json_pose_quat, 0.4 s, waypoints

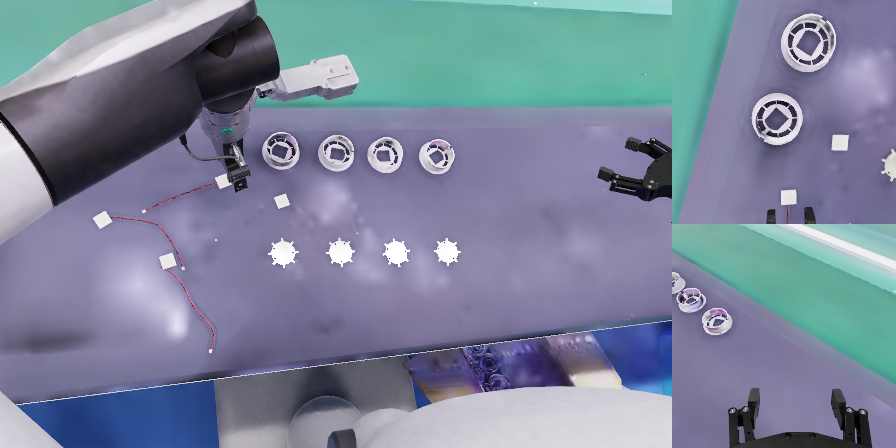R 371 -382 136, 66 49 -57, 60 -80 0, 69. L 407 188 61, 0 -1 -100, -94 -35 0, 28. Camera 158 191 707, 23 -22 -95, -10 -98 20
{"right": {"position": [0.371, -0.382, 0.136], "rotation": [0.144, -0.841, -0.282, -0.439], "gripper": 0.069}, "left": {"position": [0.407, 0.188, 0.061], "rotation": [0.004, 0.823, -0.569, 0.004], "gripper": 0.028}}

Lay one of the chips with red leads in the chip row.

{"left": {"position": [0.402, 0.196, 0.010], "rotation": [0.001, 0.821, -0.571, -0.004]}}
